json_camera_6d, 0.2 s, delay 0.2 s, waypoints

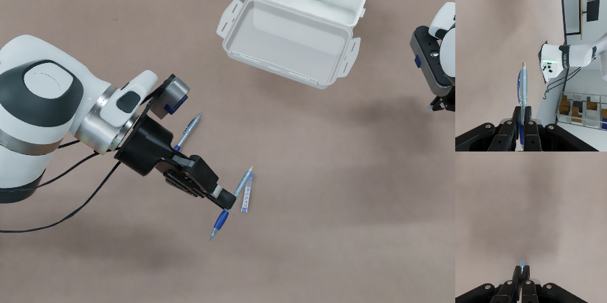R 410 -92 891, -1 44 90, -18 -89 43, 5. L -4 71 672, 80 57 19, 34 -17 -92, 8. Camera 799, 1 -43 -90
{"right": {"position": [0.410, -0.092, 0.891], "rotation": [-0.984, 0.156, -0.088, -0.179, -0.885, 0.429], "gripper": 0.005}, "left": {"position": [-0.004, 0.071, 0.672], "rotation": [0.494, -0.805, 0.329, 0.341, -0.169, -0.925], "gripper": 0.008}}

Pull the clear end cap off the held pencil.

{"right": {"position": [0.412, -0.094, 0.911], "rotation": [-0.984, 0.155, -0.086, -0.177, -0.890, 0.421], "gripper": 0.000}, "left": {"position": [-0.005, 0.072, 0.671], "rotation": [0.501, -0.802, 0.326, 0.342, -0.163, -0.925], "gripper": 0.000}}
